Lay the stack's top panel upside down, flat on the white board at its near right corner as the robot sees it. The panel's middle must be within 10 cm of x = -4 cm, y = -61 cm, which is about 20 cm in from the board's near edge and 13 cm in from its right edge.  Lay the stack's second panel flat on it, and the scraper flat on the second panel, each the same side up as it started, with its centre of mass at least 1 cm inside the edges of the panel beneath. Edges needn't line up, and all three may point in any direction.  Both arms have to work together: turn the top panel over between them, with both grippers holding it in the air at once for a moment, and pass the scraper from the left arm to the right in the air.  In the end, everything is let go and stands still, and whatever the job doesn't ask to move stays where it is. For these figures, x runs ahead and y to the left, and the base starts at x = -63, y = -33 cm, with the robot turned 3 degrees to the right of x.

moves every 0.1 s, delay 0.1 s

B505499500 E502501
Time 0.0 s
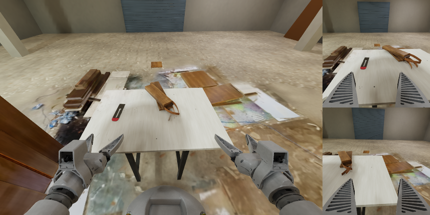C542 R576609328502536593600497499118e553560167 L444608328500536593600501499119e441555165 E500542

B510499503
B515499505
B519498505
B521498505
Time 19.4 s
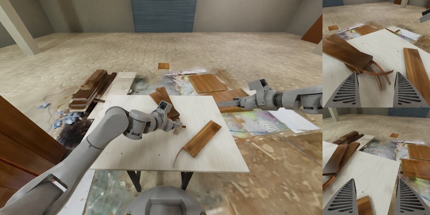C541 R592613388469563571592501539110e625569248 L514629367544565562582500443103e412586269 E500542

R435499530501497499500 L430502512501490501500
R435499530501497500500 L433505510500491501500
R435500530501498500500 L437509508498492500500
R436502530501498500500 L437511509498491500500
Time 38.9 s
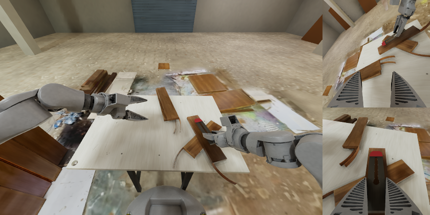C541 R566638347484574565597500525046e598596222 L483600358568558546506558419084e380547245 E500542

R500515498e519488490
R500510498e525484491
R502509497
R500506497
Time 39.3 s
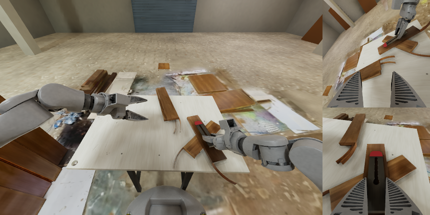C541 R567642347484574565597500523046e602593220 L483600358568557546506558419084e381549245 E500542

R499504498e513491497
R500503499e513491498
R501503498 Le501506499
R499502497 Le501506499
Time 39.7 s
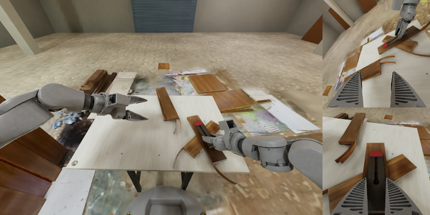C541 R567643347484574565597500523046e605590219 L483600358568557546506558419084e381550245 E500542

R499501498
R499501498
R498501498
hold
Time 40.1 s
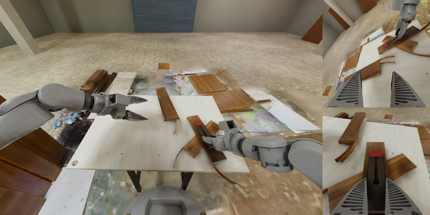C541 R567644347484575565597500523046e605590219 L483600358568557546506558419084e381551245 E500542

hold
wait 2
R500500500500500500529
R500500500500500500529
R500500500500500500527
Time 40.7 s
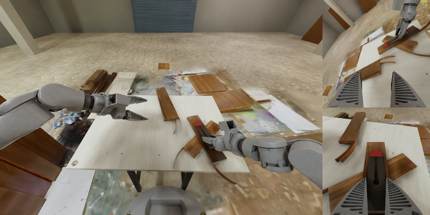C541 R567643347484574565597500523068e605590219 L483600358568557546506558419084e381551245 E500542

R500500500500500500506
hold
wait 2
R500495498
R501490496502500500500
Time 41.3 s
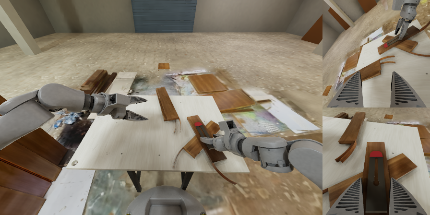C541 R566643346484574565597501523073e606589218 L483600358568557546506558419084e381551245 E500542

R504477492504500500500e512486484
R504468488505500501500e514482479
R504465485505499501500
R502466483504499501500
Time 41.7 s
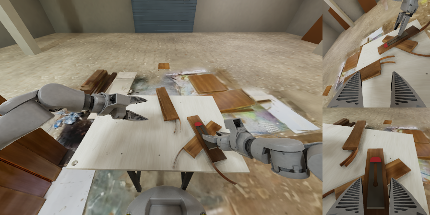C541 R568631343483569570597500523073e609585212 L483600358568557546506558419084e381551245 E500542

R500476486503500501500
R500486490e505489486
R501494495e506491493
R501497499
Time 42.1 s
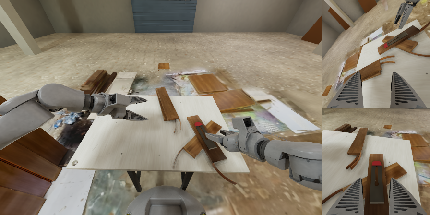C541 R568624339482568572597500523073e610582207 L483600358568557546506558419084e381551245 E500542

hold
R501498501
R502498501
R502498501
hold
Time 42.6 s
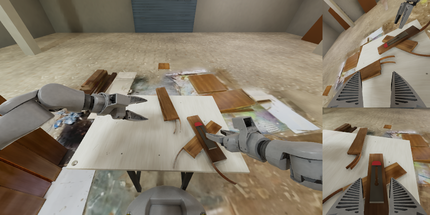C541 R568623339483568572597500523073e610581207 L483600358568557546506558419084e381551245 E500542

hold
hold
hold
hold
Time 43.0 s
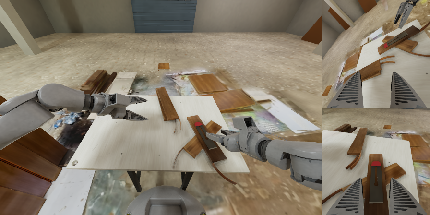C541 R568623339483567572597500523073e611581207 L483600358568557546506558419084e381551245 E500542

hold
hold
hold
hold
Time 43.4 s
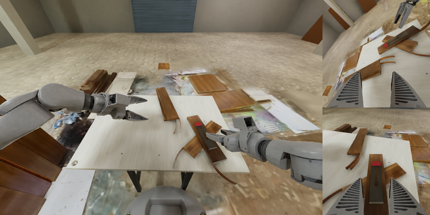C541 R568623339483567572597500523073e611581207 L483600358568557546506558419084e381551245 E500542

hold
hold
hold
hold
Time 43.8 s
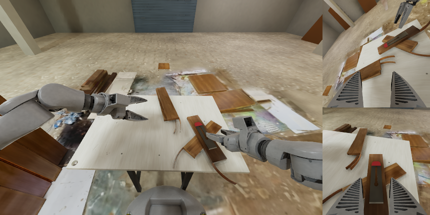C541 R568623339483567572597500523073e611581207 L483600358568557546506558419084e381551245 E500542

done
